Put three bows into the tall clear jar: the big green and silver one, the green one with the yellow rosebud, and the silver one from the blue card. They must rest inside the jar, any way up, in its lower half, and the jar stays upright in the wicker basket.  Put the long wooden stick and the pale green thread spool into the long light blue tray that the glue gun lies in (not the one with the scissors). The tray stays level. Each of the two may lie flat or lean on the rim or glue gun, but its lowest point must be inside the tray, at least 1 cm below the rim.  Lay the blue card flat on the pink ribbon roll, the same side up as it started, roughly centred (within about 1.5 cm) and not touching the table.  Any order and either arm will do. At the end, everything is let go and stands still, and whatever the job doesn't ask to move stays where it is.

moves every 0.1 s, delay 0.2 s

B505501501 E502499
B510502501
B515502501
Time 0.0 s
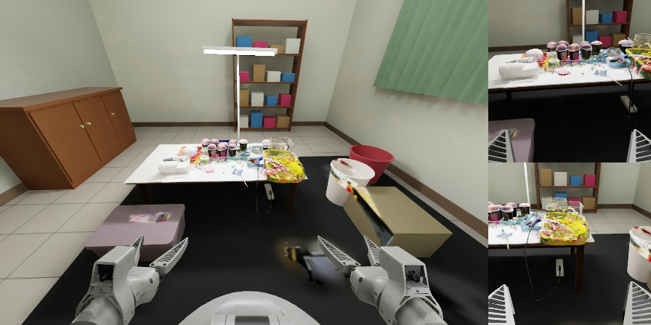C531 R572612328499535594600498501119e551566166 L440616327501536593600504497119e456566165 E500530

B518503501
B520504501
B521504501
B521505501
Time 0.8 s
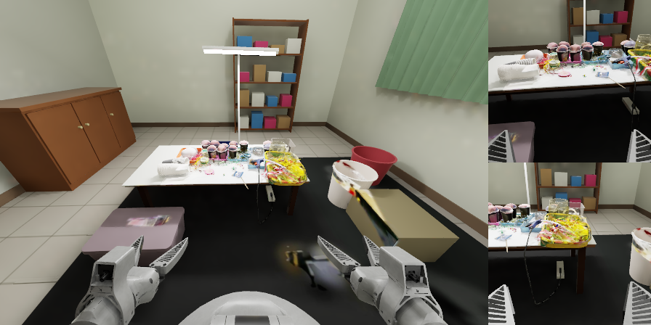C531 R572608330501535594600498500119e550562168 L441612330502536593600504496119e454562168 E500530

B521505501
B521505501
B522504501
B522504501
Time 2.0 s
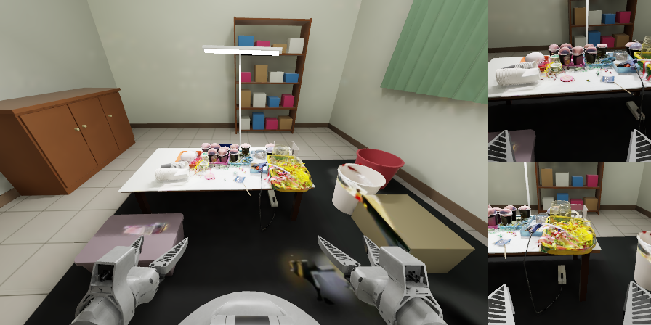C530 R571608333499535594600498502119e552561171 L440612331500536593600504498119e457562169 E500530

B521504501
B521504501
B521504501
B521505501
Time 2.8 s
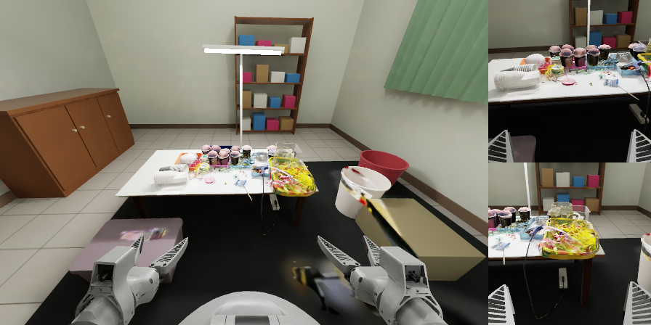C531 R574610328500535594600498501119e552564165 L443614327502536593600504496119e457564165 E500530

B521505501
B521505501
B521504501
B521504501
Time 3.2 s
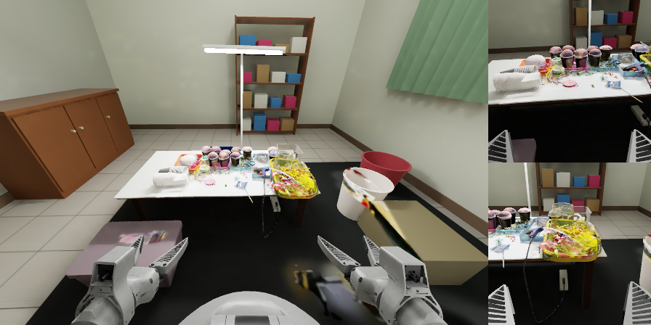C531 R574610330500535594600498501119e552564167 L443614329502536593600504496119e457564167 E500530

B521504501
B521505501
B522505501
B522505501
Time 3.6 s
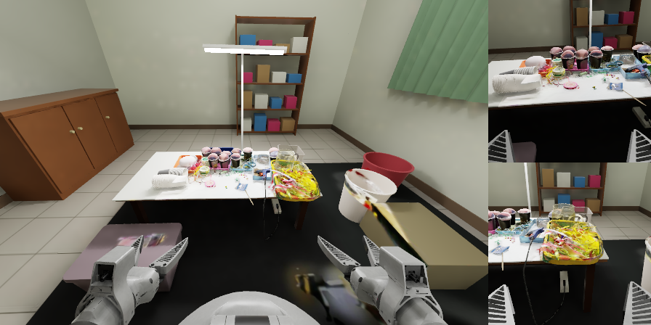C530 R572610331500535594600498500119e549564169 L441614331502536593600504496119e454564169 E500530

B522505501
B522505501
B521505501
B521505501
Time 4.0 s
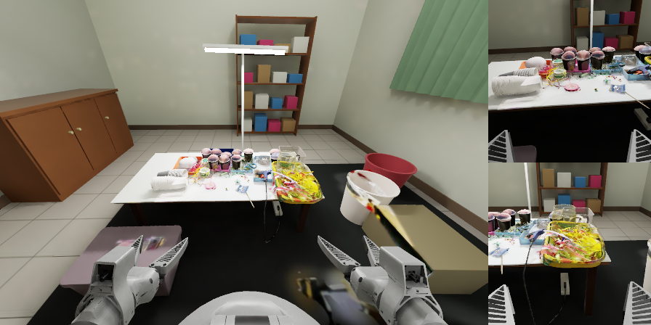C531 R571611329499535594600498501119e551564166 L440614328501536593600504497119e455564165 E500530

B521504501
B521504501
B521504501
B521505501
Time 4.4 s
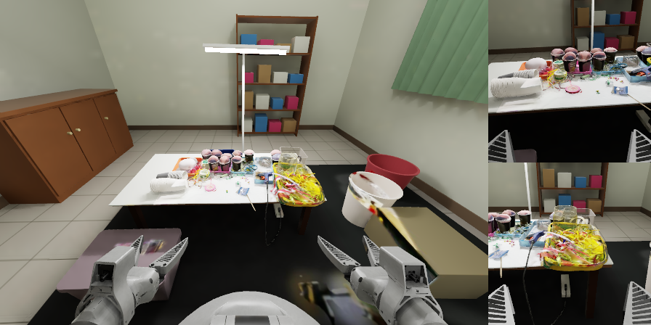C530 R575610331500535594600498501119e553563168 L443613330502536593600504497119e458563168 E500530

B521505501
B521505501
B522505501
B522505501
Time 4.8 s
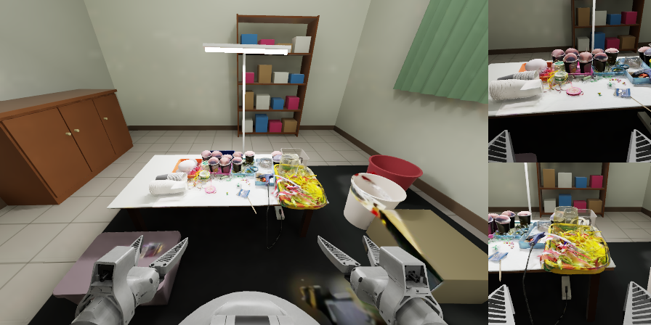C529 R573611332500535594600498500119e551565170 L442615332502536593600504496119e456565170 E500530

B522505501
B522505501
B521504501
B521504501
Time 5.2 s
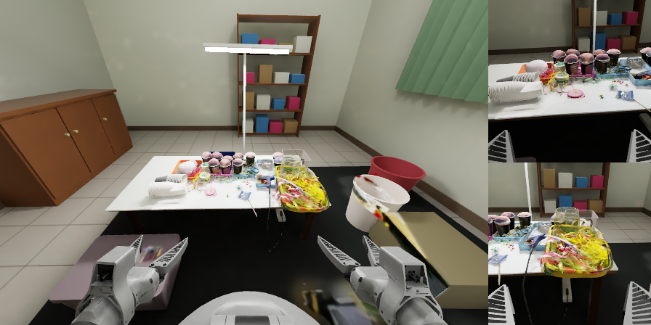C529 R570608331501535594600498499119e547561169 L439611332503536593600504495119e451561170 E500530

B521504501
B521505500
B521505501
B521505501
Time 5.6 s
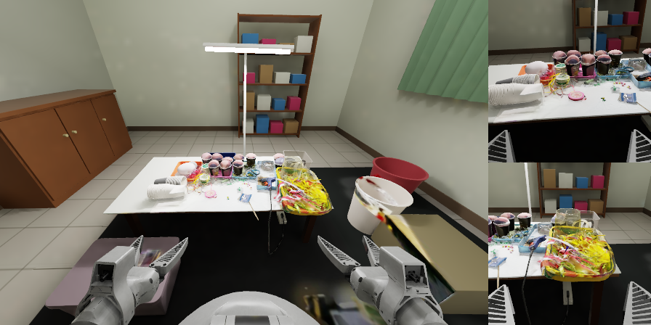C531 R571608327501535594600498500119e548562165 L440612328502536593600504496119e453562165 E500530

B521505501
B521505501
B522505501
B522505501
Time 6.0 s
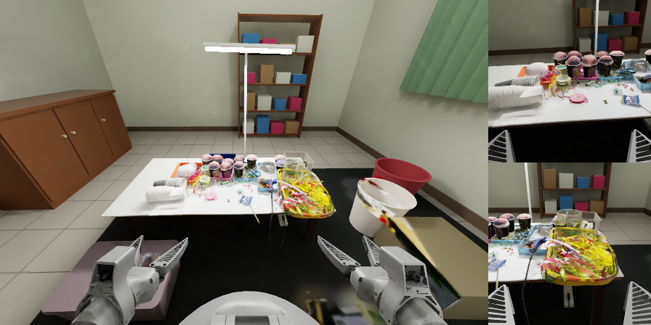C530 R572611330500535594600498500119e550564168 L441614330502536593600504496119e454565168 E500530

B522504501
B521504501
B521504501
B521505501
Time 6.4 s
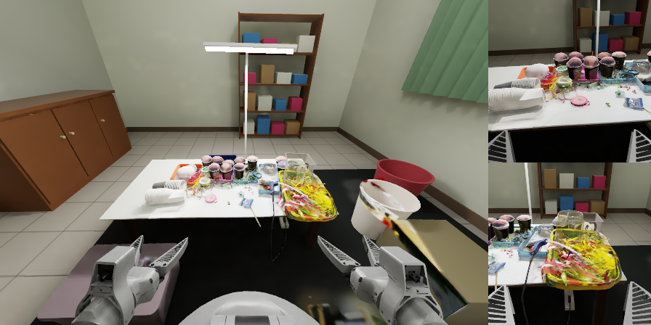C530 R574614328500535594600498501119e552567166 L442617328502536593600504496119e457568166 E500530

B521505501
B521505501
B521505501
B521505501
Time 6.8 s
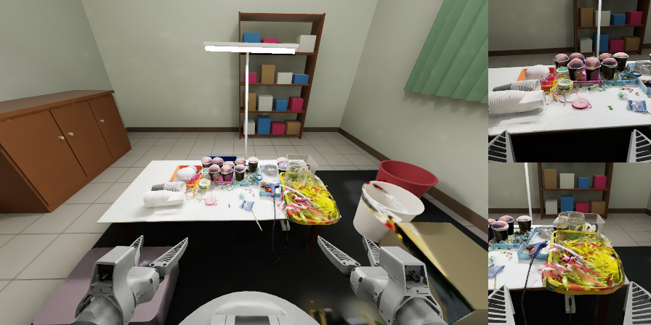C530 R572608328500535594600498501119e550561165 L440612327502536593600504497119e455562165 E500530

B521505501
B521505501
B522504501
B522504501
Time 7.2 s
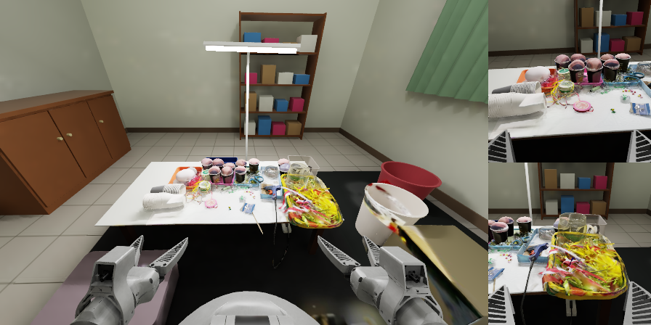C530 R574607331499535594600498502119e554560168 L443610329501536593600504498119e459561167 E500530

B522504501
B522505501
B521505501
B521505501
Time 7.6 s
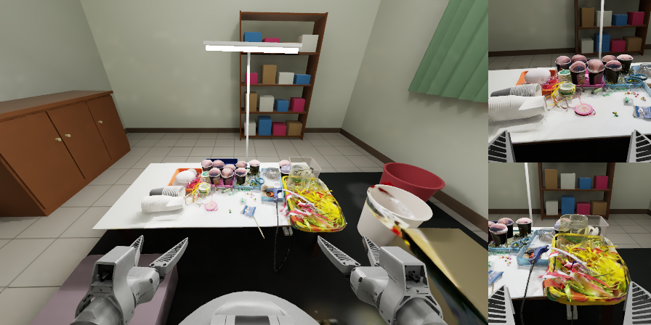C530 R574608330501535594600498500119e551562167 L442612330502536593600504496119e456562168 E500530

B521505501
B521505501
B521505501
B521504501
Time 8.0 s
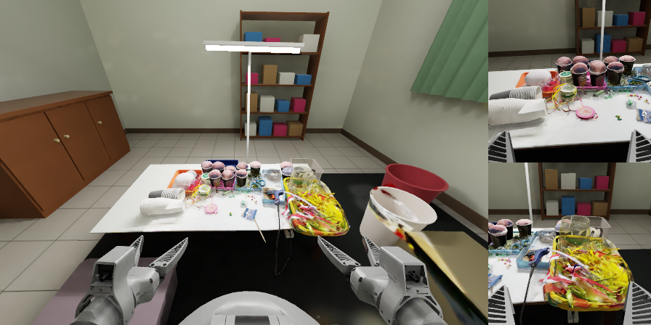C530 R572608330500535594600498501119e550561167 L441612329502536593600504496119e455562167 E500530

B521504501
B521504501
B521505501
B522505501
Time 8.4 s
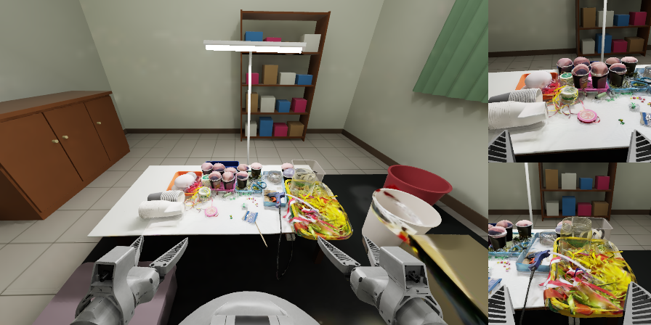C530 R574610331499535594600498501119e553564168 L442614330501536593600504497119e457564167 E500530

B522505501
B522505501
B522505501
B521505501
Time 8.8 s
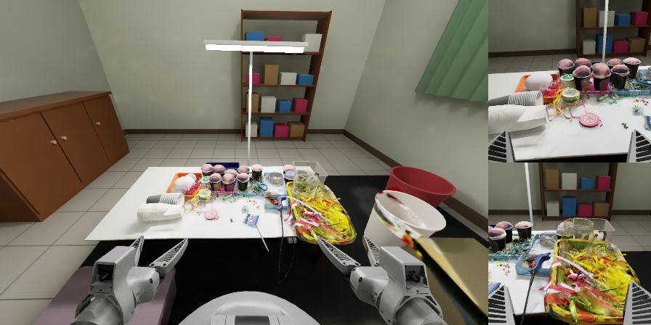C530 R574607330500535594600498500119e551561168 L442611331502536593600504496119e456561168 E500530

B521504500
B521504501
B521504501
B521505501
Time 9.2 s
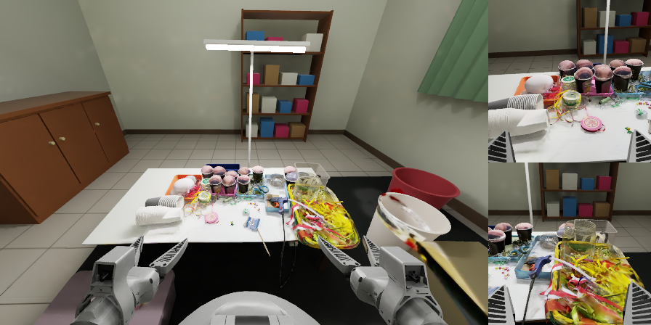C530 R576611331500535594600498501119e554565169 L444615331502536593600504497119e459565168 E500530

B521505501
B521505501
B522505501
B522505501
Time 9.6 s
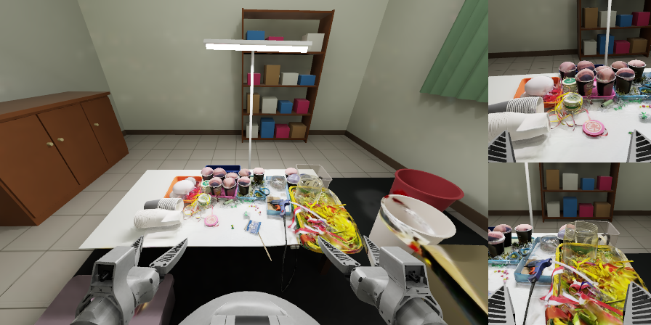C530 R574610329500535594600498501119e552563166 L443614328502536593600504497119e457564166 E500530

B522505501
B522505501
B521504501
B521504501
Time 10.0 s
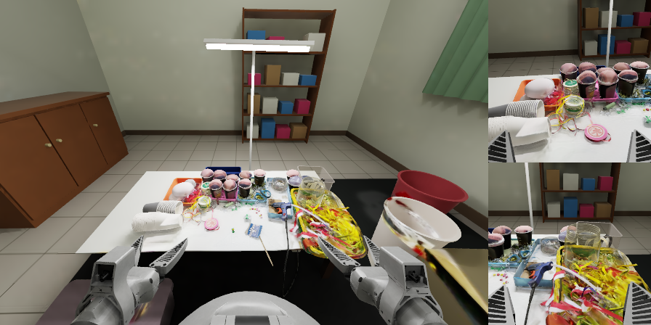C531 R574610330500535594600498501119e552563168 L443614330502536593600504496119e456564168 E500530

B521504501
B521505501
B521505501
B521505501
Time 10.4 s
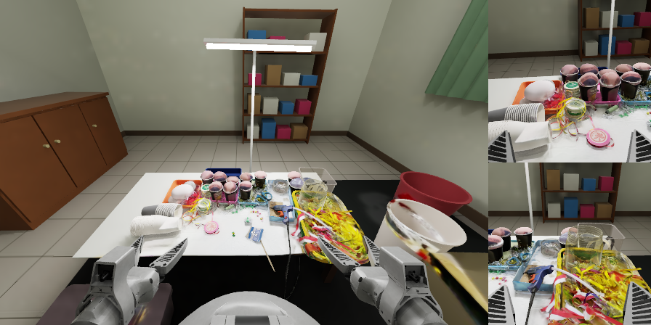C530 R574609329500535594600498501119e552563167 L443613329502536593600504496119e457563167 E500530

B521505501
B521505501
B522505501
B522504501
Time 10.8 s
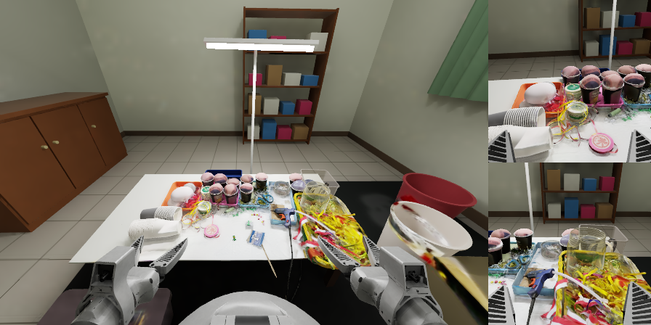C530 R568612331500535594600498501119e546565168 L436616330502536593600504497119e451566168 E500530

B522504501
B521504501
B521505501
B521505501
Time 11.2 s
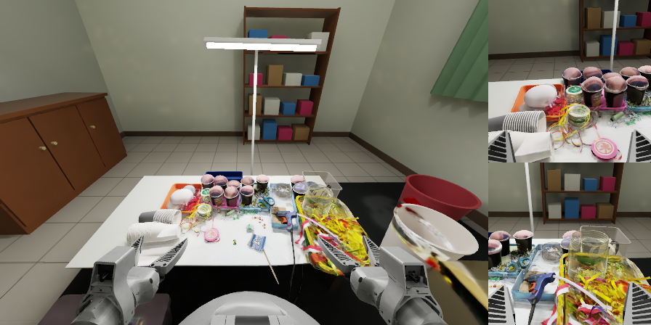C530 R574610329501535594600498500119e551563167 L443614330503536593600504496119e455564168 E500530

B521505501
B521505501
B522505501
B522505501
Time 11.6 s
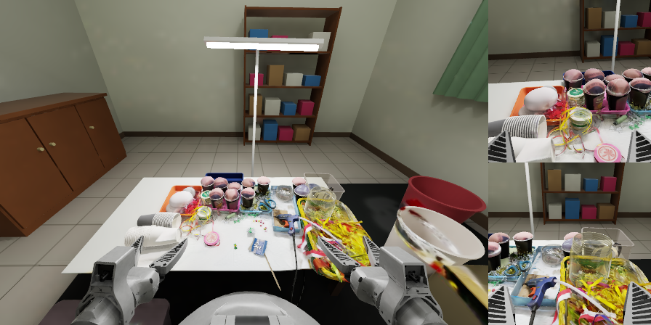C531 R571610331500535594600498501119e549564168 L440614330502536593600504496119e454564168 E500530

B522505501
B521504501
B521504501
B521504501
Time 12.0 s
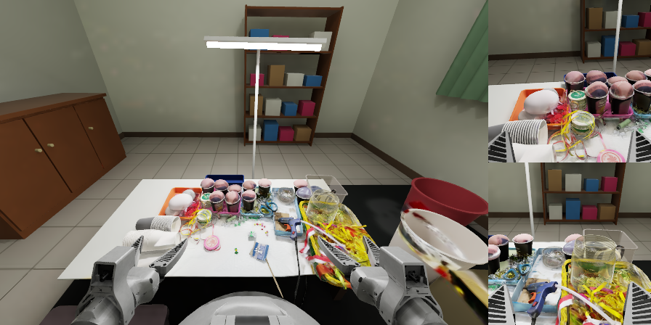C530 R574611328500535594600498501119e552564165 L442615327502536593600504496119e457565165 E500530

B516504501
B512503500
B507503500
hold
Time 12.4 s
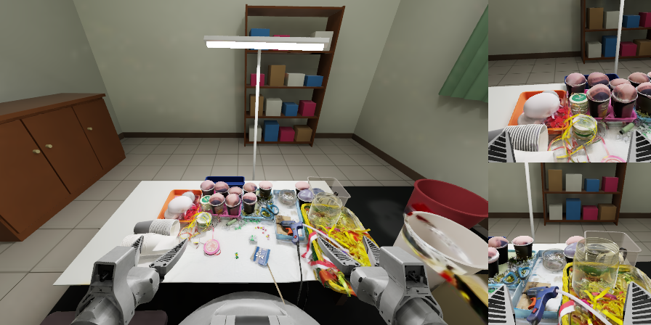C531 R572611328501535594600498500119e549565165 L440615328503536593600504496119e453565166 E500530

hold
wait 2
R493500508496493499500
R486499515493486498500
R480495520492483499500
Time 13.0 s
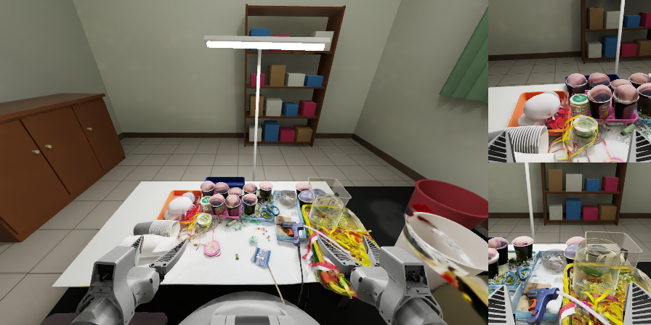C531 R572612328499536593600497502119e550567167 L440615328503536593600504496119e453565166 E500530

R480494521492483499500
R480494521493483498500
R480494520494483498500
R480496519493483498500
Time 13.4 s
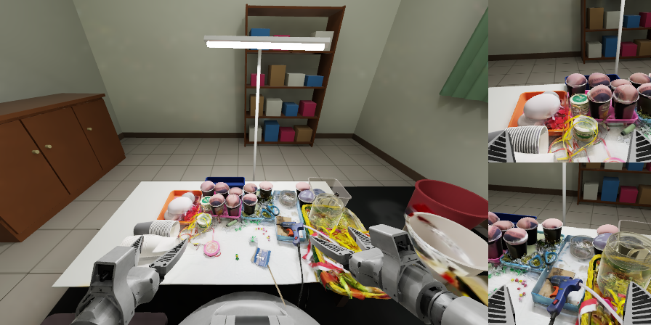C531 R565613334479548585597498525119e566588182 L440615328503536593600504496119e453565166 E500530

R483499518492483497500e562520580
R484500517493484496460e560504574
R486502516493484495460
R480507515492487492460
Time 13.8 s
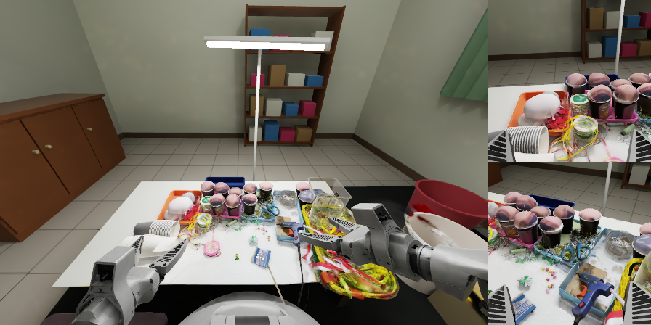C531 R556613340461558571588501548109e589601211 L440615328503536593600504496119e453565166 E500530

R477512516491489487466
R486510510494493489476e551457554
R488513511493493486495e541455563
R482516512493491486500
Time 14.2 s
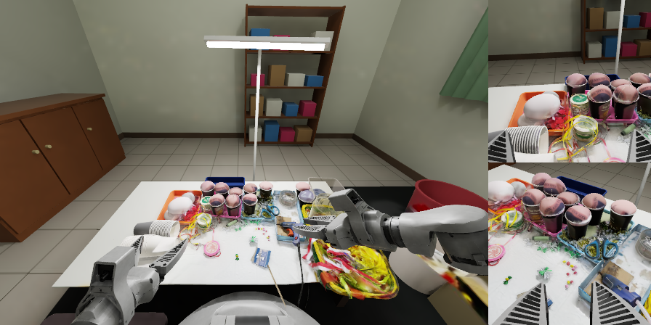C531 R546617344454568557578501562043e609593234 L440615328503536593600504496119e453565166 E500530

R494502517498495490500
R493499517499495491500e513463547
R480513507495492489500e502469559
R490501518499495491500
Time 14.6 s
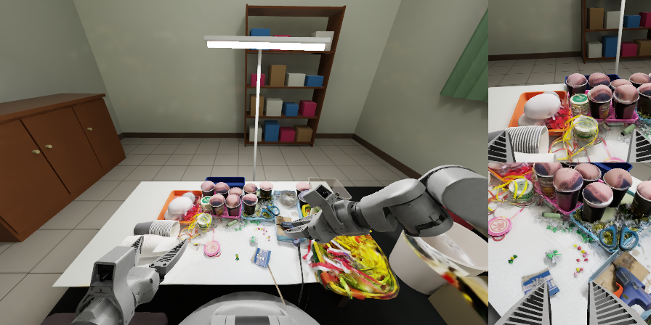C531 R537625344459580543571498571040e618581256 L440615328503536593600504496119e453565166 E500530

R485498521499494491500e483486556
R476509512495492490500e477481561
R482499518499494492500
R480497520500494492500
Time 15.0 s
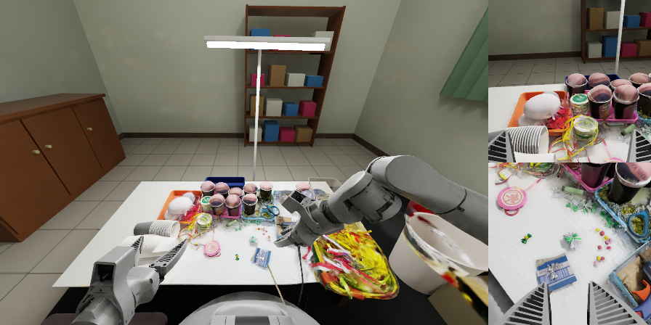C531 R529635343466589530563498578040e615574275 L440615328503536593600504496119e453565166 E500530

R474512508494491490500e469475551
R478502513497493493500e475475541
R477498518499494494500
R473512508495492491500
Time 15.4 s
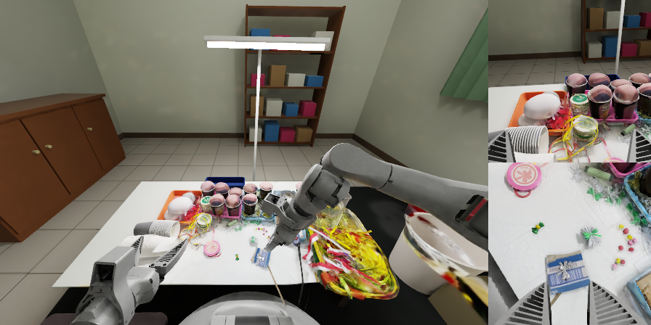C531 R521641344476595520554497584040e605567294 L440615328502536593600504496119e453565166 E500530

R477509505495493493500e465475533
R477506511497493493500
R473512509495492491500
R477509505496493492500e453474524
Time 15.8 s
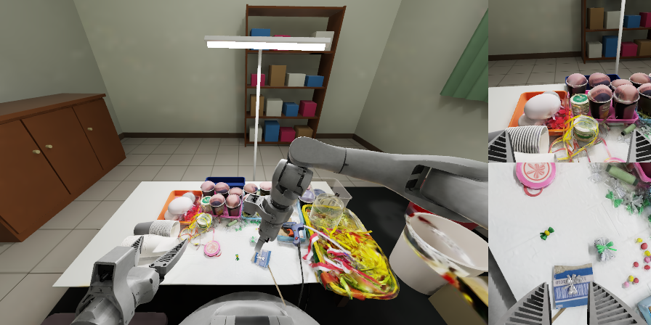C531 R513647346485598510546498589040e591559308 L440615328503536593600504496119e453565166 E500530

R476508508497493493500e453479517
R473514509497494493500
R475513504497494494500
R481513500498496497500
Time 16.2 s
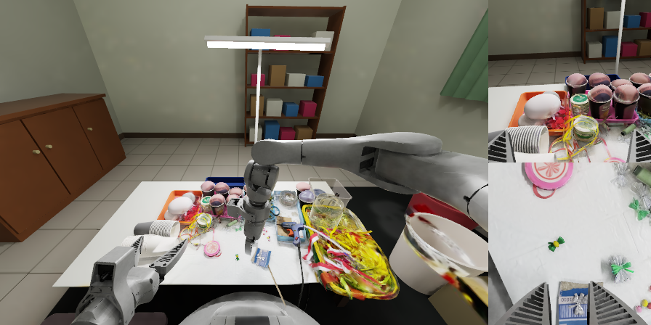C531 R502654348496600500536501593040e571552316 L440615328503536593600504496119e453565166 E500530

R484511502e480492502
R486511502e485490502
R485505505
R489505502
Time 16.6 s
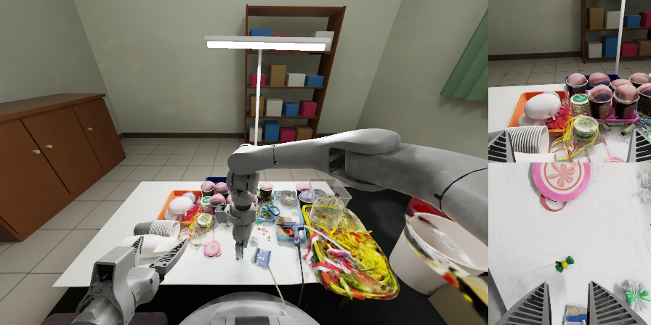C531 R497660347500600498533502594040e560551317 L440615328503536593600504496119e453565166 E500530

R493505501
R495506501e492487502
R496505501e493483503
R491497507
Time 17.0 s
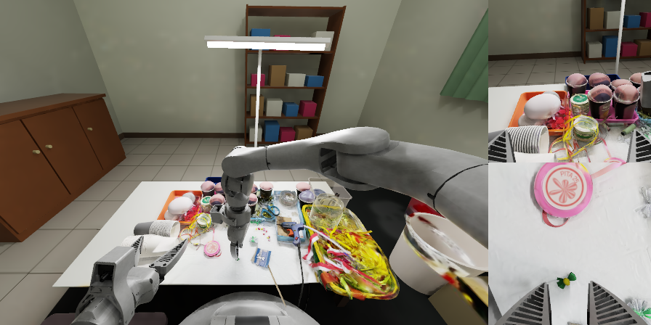C531 R493663347500600498533502594040e556550317 L440615328503536593600504496119e453565166 E500530

R493500504
R495503501
R497503501e494490501
R499502501e496489501
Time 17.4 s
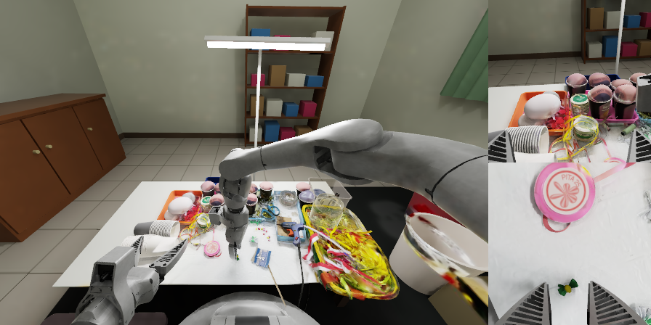C531 R491663348499600498533502594040e553546318 L440615328503536593600504496119e453565166 E500530

R495495505
R498497502
hold
hold
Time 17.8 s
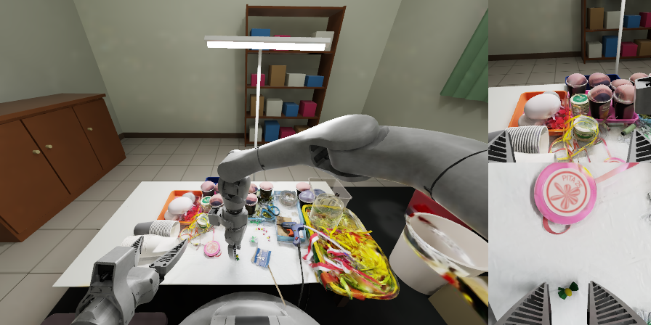C531 R491664348499600498533502594040e552544318 L440615328503536593600504496119e453565166 E500530

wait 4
R504501498500501500494
R508502496500501500494
R506505498
R502507499
R501508499e497496500
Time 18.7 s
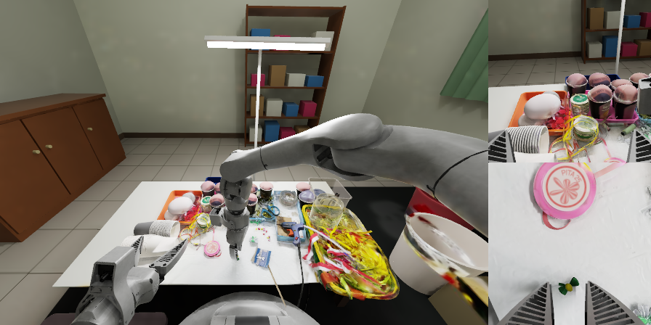C531 R492665348499600498534502594035e554544318 L440615328503536593600504496119e453565166 E500530

R501508500e496494500
R497503503
R498502502
R500502501
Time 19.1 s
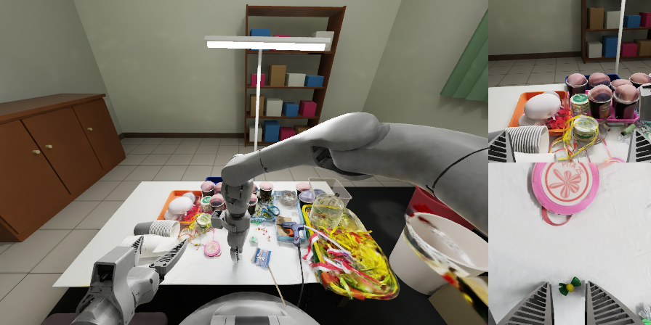C531 R493668347499600498534502594035e553543318 L440615328503536593600504496119e453565166 E500530

R501503500
R501503500
R501504500
R501504500
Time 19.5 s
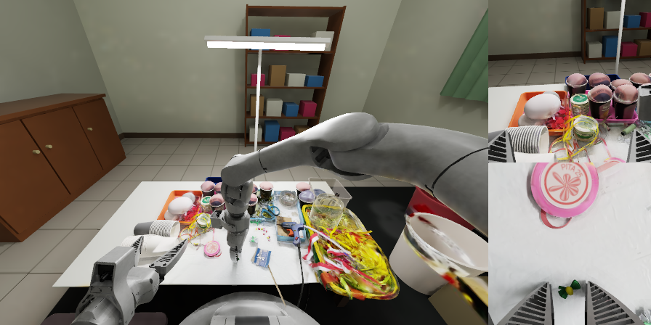C531 R492668347499600498534502594035e553543318 L440615328503536593600504496119e453565166 E500530

R501504500e497496500
R501503501e497496500
hold
hold
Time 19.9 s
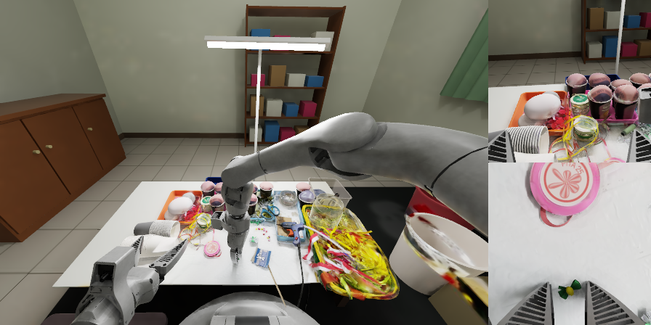C531 R493669347499600498534502594035e553543318 L440615328503535593600504496119e453565166 E500530

hold
R500502501
R500503501
R500502501
R500502501
R500502501
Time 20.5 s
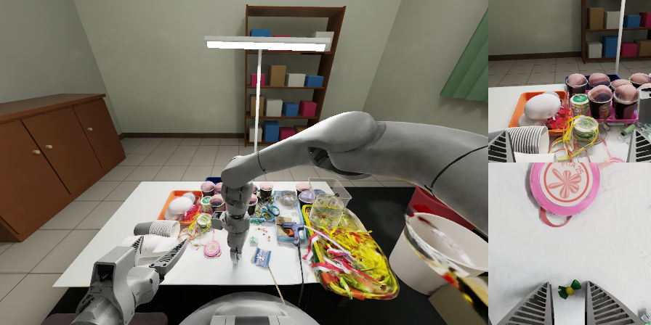C531 R493669347499600498534502594035e552542318 L440615328503535593600504496119e453565166 E500530

R500502501
R500502501
R500502501
R500502501
R500502501
R500502501
R500502501
R500502501
R500502501
R500502501
R500499501
R500496501
R500496501
R500498500
R500499499500500500471
R500500499500500500471
R500500499500500500489
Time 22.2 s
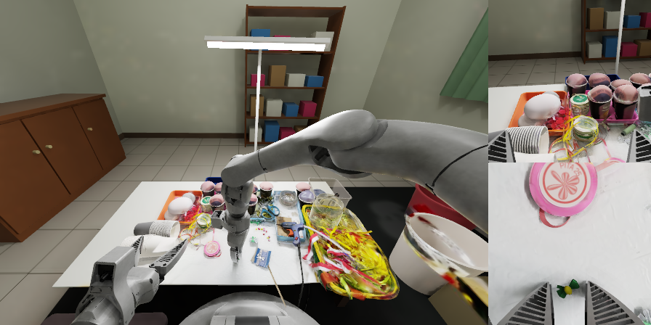C531 R493668348499600498534502594025e552541318 L440615328503535593600504496119e453565166 E500530

hold
hold
hold
R500489500
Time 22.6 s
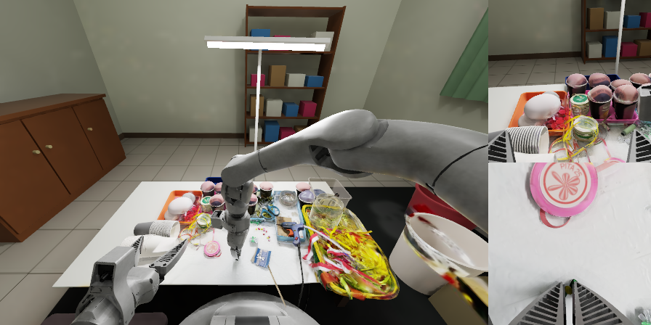C531 R492668348499600499534502594008e553541319 L440615328503535593600504496119e453565166 E500530

R500477500
R501472502
R502472503
R502483503
R502494502
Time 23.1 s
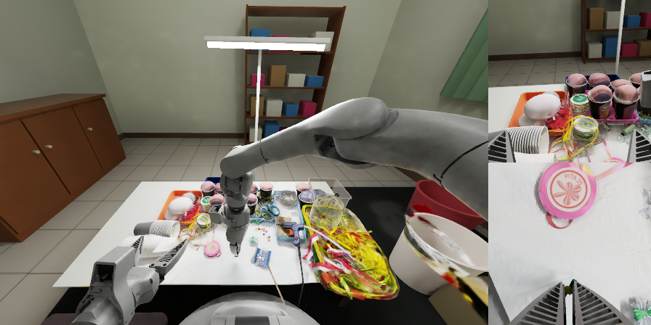C531 R492659347499600498534502594008e554536319 L440615328503535593600504496119e453565166 E500530

hold
hold
hold
hold
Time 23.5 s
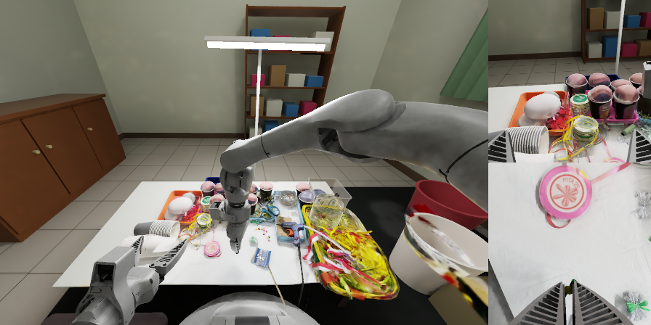C531 R492657347499600498534502594008e555533319 L440615328503535593600504496119e453565166 E500530

R514494505501503500500
R526489510501506500500
R532486514501508500500
R520492509501505500500
R521492509501505500500
R527490510501506501500
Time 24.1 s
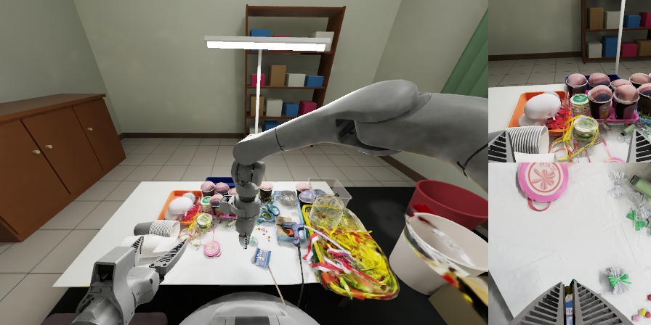C531 R501652350499600500541501591008e563530320 L440615328503535593600504496119e453565166 E500530

R533487514502508501500
R519492509501505501500e516487498
R519492510501505501500e514487497
R524487511501507501500
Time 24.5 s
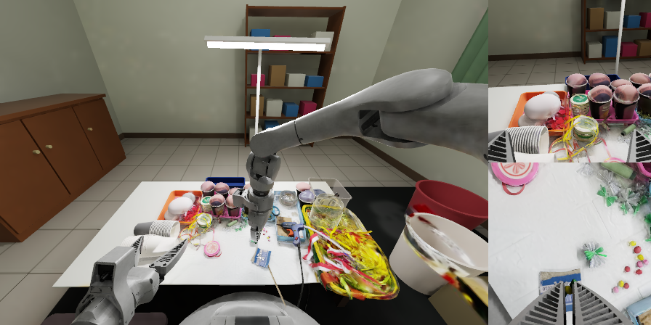C531 R512648353499600501548500588008e572526319 L440615328503535593600504496119e453565166 E500530

R531486514502508501500
R519492509501505500500
R519492509501505500500
R527489511501507500500
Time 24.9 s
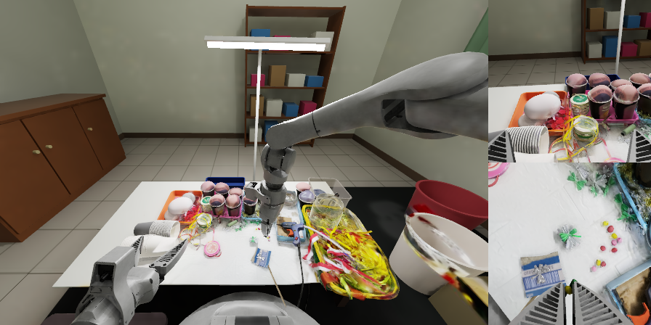C531 R522644357498600502555499583008e580521317 L440615328503535593600504496119e453565166 E500530

R534487512501508501500
R521492508501505501500
R521492508501505500500
R529489510501506500500
